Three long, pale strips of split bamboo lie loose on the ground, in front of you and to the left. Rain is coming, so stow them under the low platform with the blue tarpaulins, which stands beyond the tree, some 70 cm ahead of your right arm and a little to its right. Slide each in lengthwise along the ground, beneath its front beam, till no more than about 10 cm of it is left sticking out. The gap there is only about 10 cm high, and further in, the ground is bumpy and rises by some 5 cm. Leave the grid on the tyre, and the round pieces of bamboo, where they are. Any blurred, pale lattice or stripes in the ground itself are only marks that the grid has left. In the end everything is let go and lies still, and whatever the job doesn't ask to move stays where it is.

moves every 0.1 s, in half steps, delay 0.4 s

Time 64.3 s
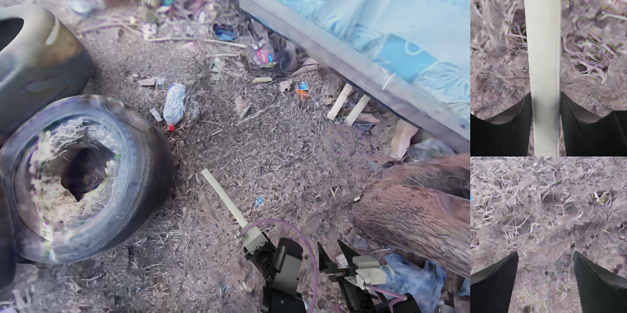C578 R564643213489547588599495514058 L514664207473590534580501560028

R473452447508498514500 L521506574496526499490
R470444471510504523500 L514506548496520500490
R463456475511506526505 L514506548496522500490
R458470469509504521505 L517506556494522500490
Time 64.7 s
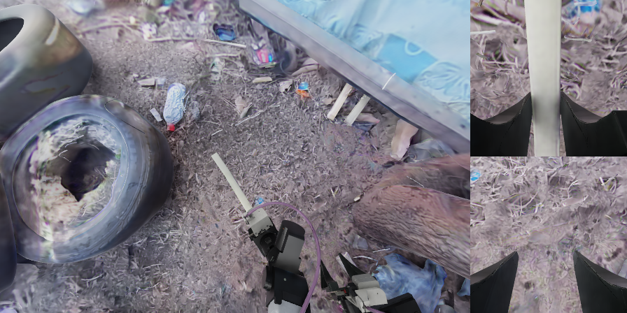C578 R564643203486549586598492520058 L517664218477590536586501552028

R452482458506502517500 L521506574496526499490
R461476472507504520500 L513506550496520499490
R451488481507506522500 L516510549496522499490
R446498486507506520500 L520514553494524500490
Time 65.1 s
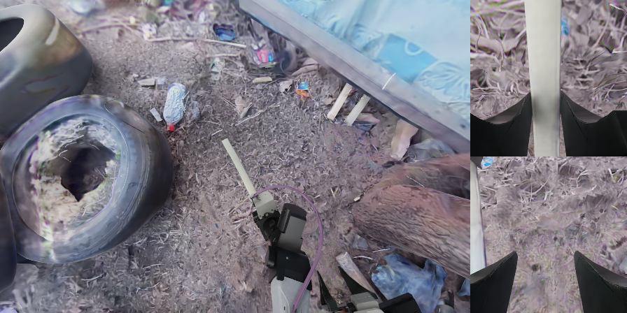C578 R560642195482549585597492524062 L520664229480590538590502543028

R442508484507506516500 L524516561496524499490
R450498490507504516500 L517516541496520499490
R451494494509504516500 L511518511496514499490
R455492495507504516500 L506520490496508499490
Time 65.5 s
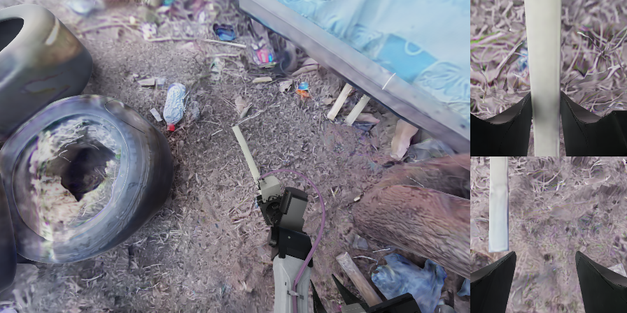C578 R556645189481549585596493526063 L523665240485591539594502533028

R457492494508502512500 L505522481496506499490
R461490496508502512500 L506526474494504500490
R462486498508502512500 L507526466492504499490
R464484499506502511500 L508520473496504499490
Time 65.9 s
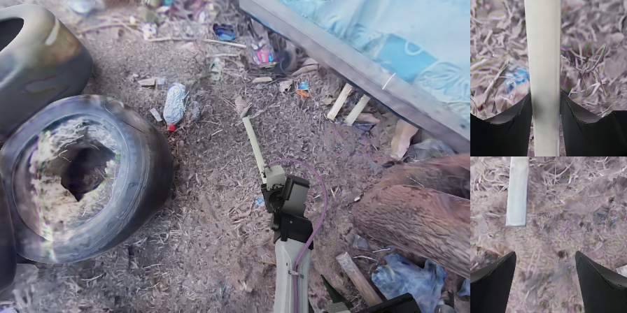C578 R550651186481549585597494525063 L526666247488591540597502525028

R467484498506500511500 L506518472
R465484497506500511500 L506510472
R467486498506500511500 L509504476
R468484499506500511500 L510496480
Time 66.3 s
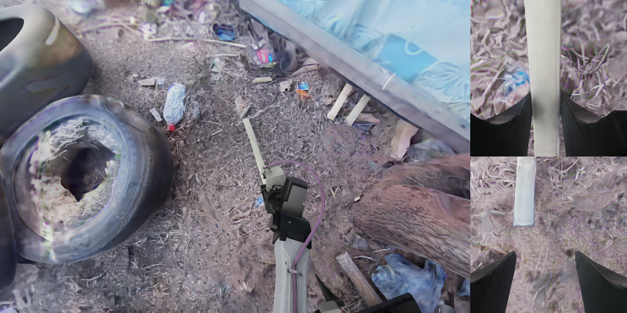C578 R547654185482549585597494524063 L525669246488591540597502525028

R475478499507500509500 L511488487
R477476500507500509500 L512484490
R478474502507500509500 L512482490
R480476503508500507500 L512482490
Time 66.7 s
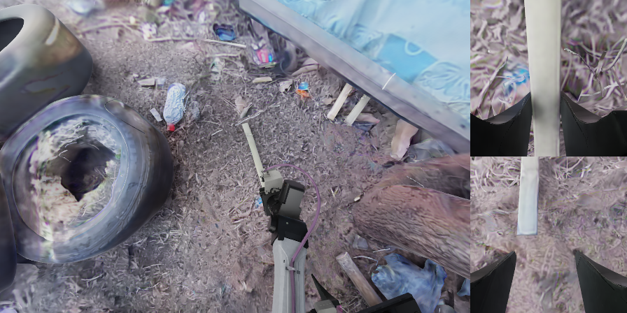C578 R545655184481549585597495524063 L525674243488592538597503525028

R480476503508500507500 L512482490
R484478502506500507500 L511480494
R493486502505500504500 L508478501
R497492501 L505482504
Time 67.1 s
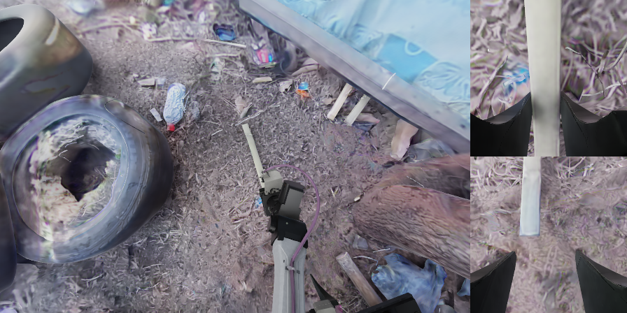C578 R544655184481548585597496524063 L525674242487592538597503525028

R498494499 L501492503
R498496499
L499506497
L499504497
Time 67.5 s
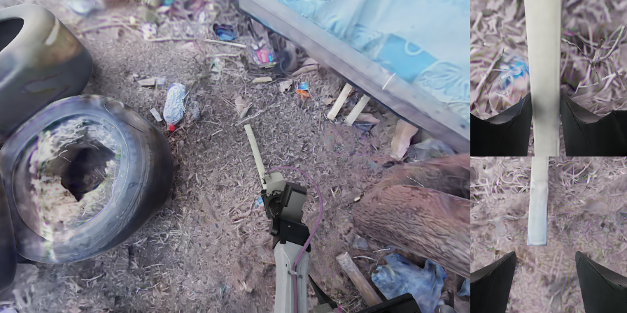C578 R542653185480545587597498524063 L526672241489592539597502524028

L498504499
hold
hold
hold
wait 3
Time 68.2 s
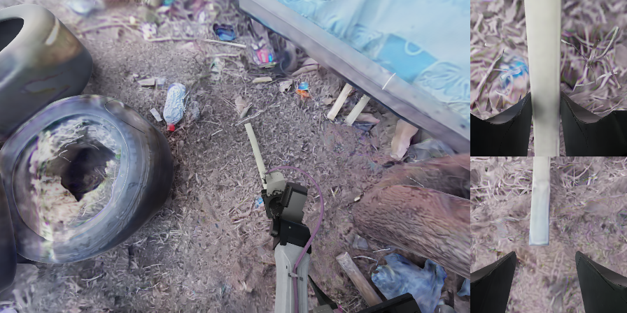C578 R542653185479545587597499524063 L526671242489591539597501523028

R492520514
R486536527
R502542529500502489500
R526560532502500473500
R523560528500500478500
R523558528500500478500
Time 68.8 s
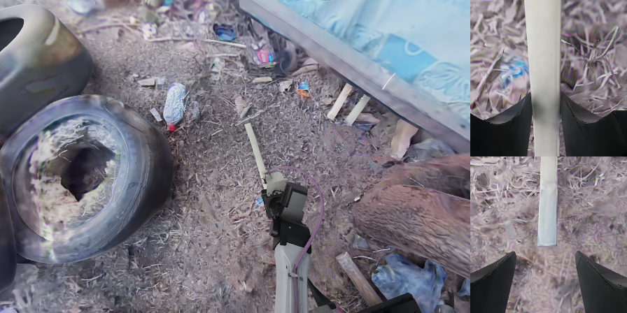C578 R538652185476543587597507524063 L526671242489591539597501523028

R527554523499498476500
R525548518498498478500
R526546516497498480500
R527544514496498481500
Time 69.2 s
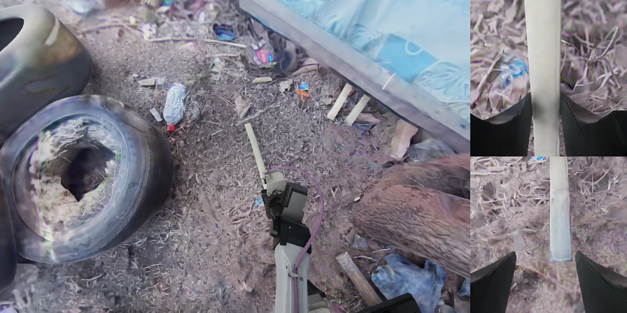C578 R535656189477542588597508522063 L526671242489591539597501523028

R528538511498498482500
R528540511498498482500
R525540512498500484500
R527540513496500483500
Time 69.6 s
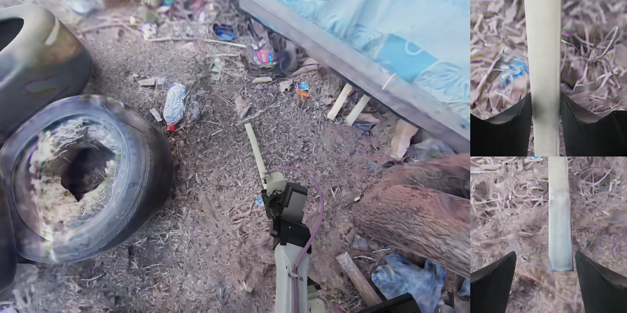C578 R534660192478542588597506522063 L526671242489591539597501523028

R526534510498500484500
R526528506497498486500
R526526506497498486500
R526526506497500486500
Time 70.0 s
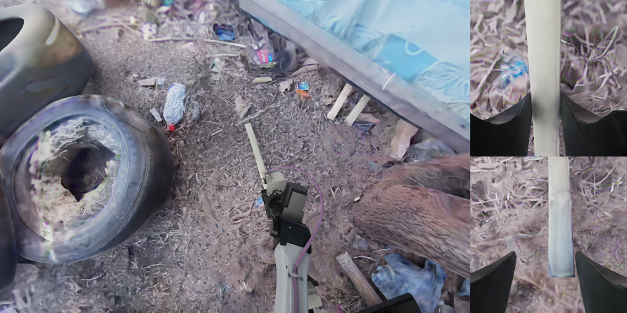C578 R534662193478543588597505522063 L526671242489591539597501523028

R526526504497500486500
R523522502498500489500
R517514500498500493500
R508508501
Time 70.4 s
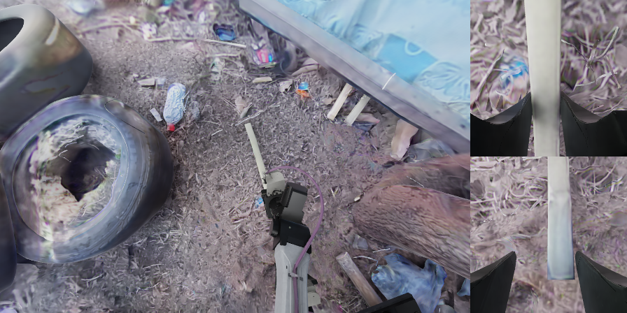C578 R534663193478543588597504522063 L526671242489591539597501523028

hold
hold
hold
hold
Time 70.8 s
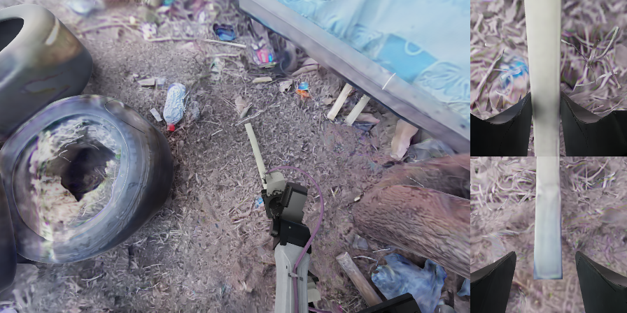C578 R537665194481545587598499522063 L526671242489591539597501523028

R498498499500500500460
R498498499500500500460
R498498499500500500460
R497498501499500502473
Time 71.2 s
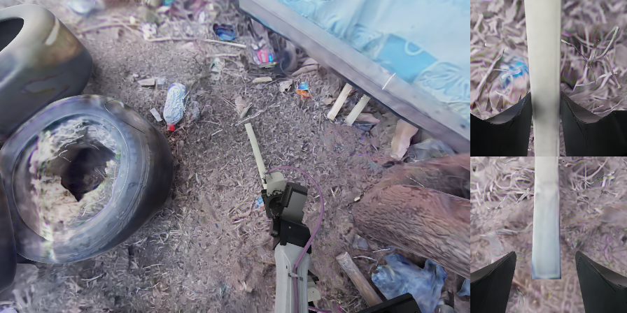C578 R537666194481545587598498522063 L526671242489591539597501523028

R497498501499500502474
R498498499499500502474
hold
hold
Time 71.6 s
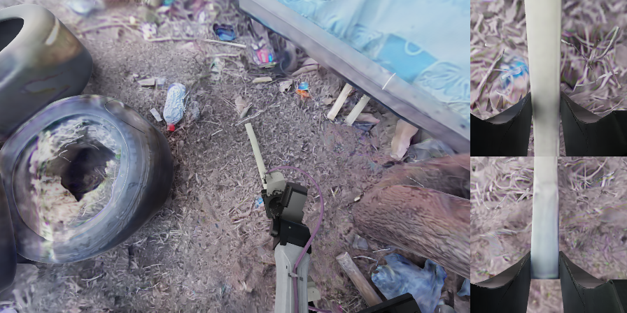C578 R537666194481545587598498522027 L526671242489591539597502523028

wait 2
L500500500498500499521
L502500501500500500521
L502500501500500500518
R501494503 L500502496
R502494505 L499502497
R502494505 L499502497
R500494504 L499502497
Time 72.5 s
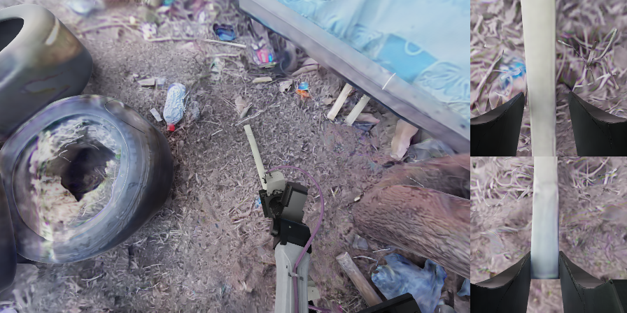C578 R537667193480547586597499523027 L526671242489591539597501524048

R502494505 L491474490
R500494504 L482448480
R501496503 L485444483
R501496503 L482416485
L475398482507502498500
L474410484
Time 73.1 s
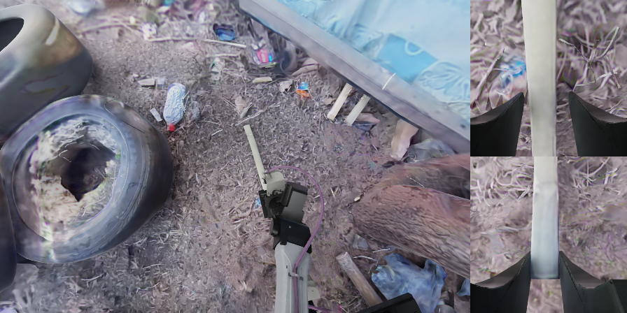C578 R537666193480546586597499523027 L526671241489592538597502524048

R508498529502510501490 L468420483507500498500
R516496558504520501490 L463432475
R524496576505528498490 L457436466500500500500
R525498580504528495490 L450434468502498501500
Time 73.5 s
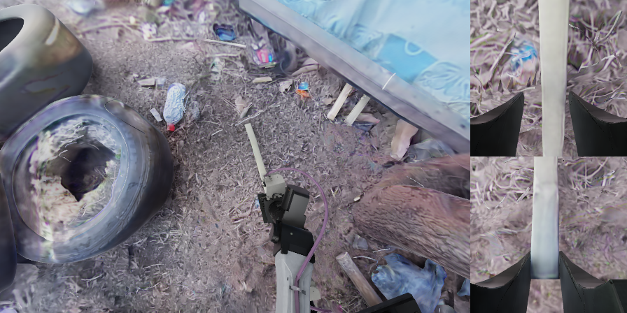C578 R537666194481546587598499522027 L525664238489592537597502524048

R518500582504528495490 L448434467
R517504579502526494490 L447440465504498500500
R517506579502524494490 L446446462
R516504581502524494490 L446450462502498501500
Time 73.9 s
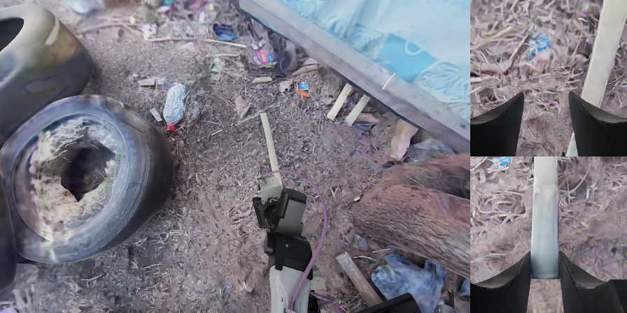C578 R541665203491544590600501509027 L520656235488592537597502526048

R516506581502524494490 L447450460
R508506557502514494490 L460458470
R509510555500512494490 L461458468504500501505
R512510563500512494490 L456460464502500501505
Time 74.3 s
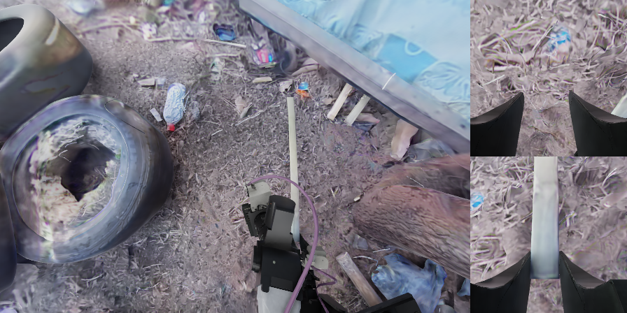C578 R545664217507541591600501492027 L512650231487592537596502528048

R517512579500514494490 L447456458502498501500
R520512583500512494490 L443452459
R518516582498508493490 L444450457504498500500
R516518577495504492490 L448454457
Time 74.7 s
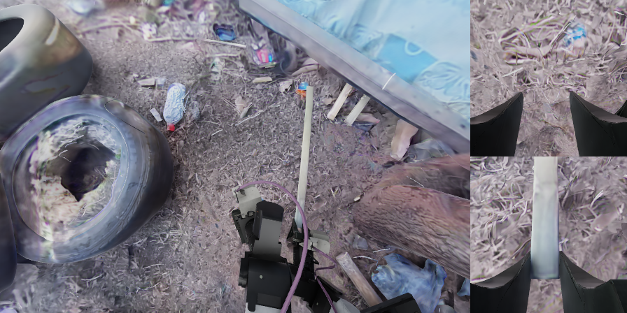C578 R549663228518539590598501480027 L506646228486592537595502530051

R513522578495500492490 L448456457502500501500
R510524579494496493490 L448456457502500501500
R510526575492494493490 L450460457502500501500
R509526576492492493490 L448458457502500501505
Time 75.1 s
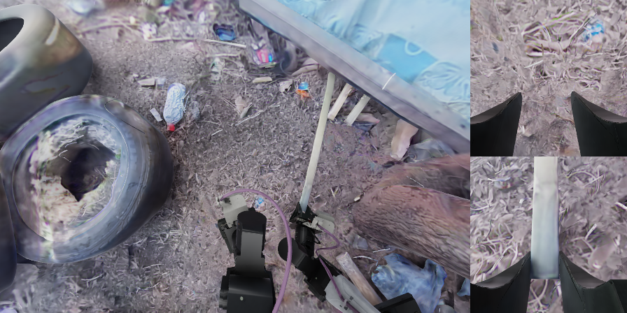C578 R554662242529535589595502469027 L497640223485592537594502534052

R506526579493488495490 L447458454502500501505
R505528577493488495490 L451460455502500501500
R505528577493488495490 L451460455502500501500
R503528581495486496490 L451462453502500501500
